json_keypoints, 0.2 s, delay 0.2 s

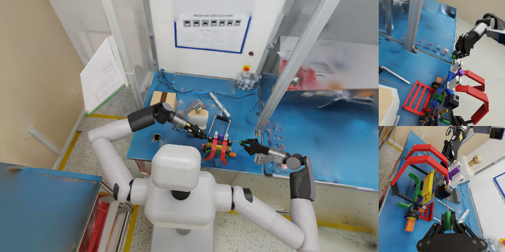R 318 -292 192, 49 79 -36, 69 -10 71, 12. L 350 -90 183, -12 -81 -58, -91 -13 38, 21. Camera -199 -34 1173, 52 3 -85, 7 -100 1
{"right": {"points": [259.1, -387.4, 235.5, 306.5, -290.5, 180.7, 328.6, -293.7, 203.6]}, "left": {"points": [364.6, 7.4, 252.4, 331.2, -92.3, 191.0, 368.6, -86.8, 175.4]}}

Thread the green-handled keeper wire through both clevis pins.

{"right": {"points": [260.2, -378.9, 235.6, 311.6, -282.5, 185.2, 325.5, -284.5, 199.4]}, "left": {"points": [364.5, 7.5, 252.4, 331.5, -92.2, 190.9, 368.0, -86.9, 175.6]}}
